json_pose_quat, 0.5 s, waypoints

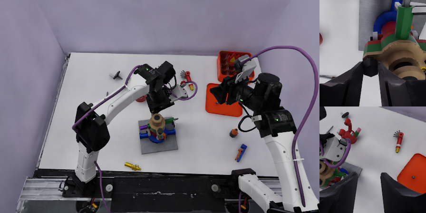R 284 -194 340, 79 53 -31, 51 -85 -14, 34. L 294 28 164, 8 -23 -97, -96 -27 -2, 21. Camera -166 15 965, 51 0 -86, 0 -100 0
{"right": {"position": [0.284, -0.194, 0.340], "rotation": [0.212, -0.791, -0.176, -0.546], "gripper": 0.034}, "left": {"position": [0.294, 0.028, 0.164], "rotation": [0.066, 0.790, -0.600, 0.102], "gripper": 0.021}}

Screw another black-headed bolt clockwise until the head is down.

{"right": {"position": [0.284, -0.193, 0.340], "rotation": [0.215, -0.790, -0.177, -0.546]}, "left": {"position": [0.293, 0.026, 0.164], "rotation": [0.094, 0.671, -0.730, 0.087], "gripper": 0.014}}
